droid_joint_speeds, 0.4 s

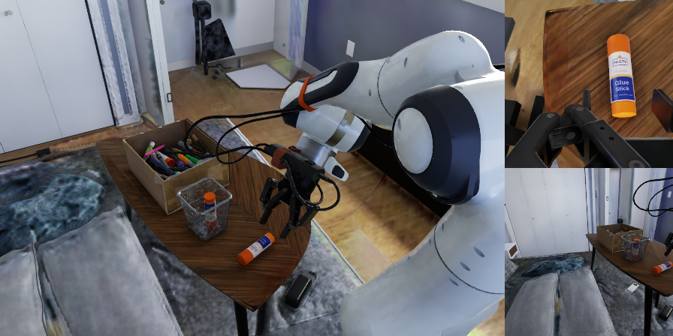R joints -19 -15 -3 -147 36 104 41, 347 8 54, -11 67 -74, 99 15 -1, 60. Camera -141 433 739, 63 -47 -62, -59 -80 1

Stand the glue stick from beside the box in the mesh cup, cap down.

[-0.10, 0.37, -0.12, 0.23, 0.14, -0.40, -0.26, 0.32]
